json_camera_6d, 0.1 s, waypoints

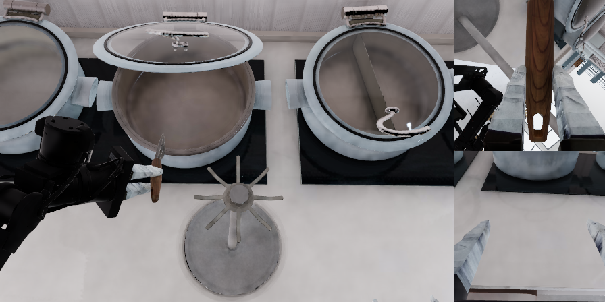R 321 286 750, 2 -86 50, 100 1 -4, 101. L -125 47 710, 70 -2 72, 35 -86 -37, 24. Camera 945, 0 -37 -93
{"right": {"position": [0.321, 0.286, 0.750], "rotation": [-0.030, -0.502, -0.864, 0.999, 0.006, -0.039], "gripper": 0.101}, "left": {"position": [-0.125, 0.047, 0.710], "rotation": [-0.625, -0.513, 0.588, 0.354, -0.858, -0.372], "gripper": 0.024}}

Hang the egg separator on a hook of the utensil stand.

{"right": {"position": [0.322, 0.286, 0.750], "rotation": [-0.030, -0.502, -0.864, 0.999, 0.007, -0.039], "gripper": 0.101}, "left": {"position": [-0.118, 0.057, 0.679], "rotation": [-0.615, -0.272, 0.740, 0.210, -0.961, -0.179], "gripper": 0.000}}
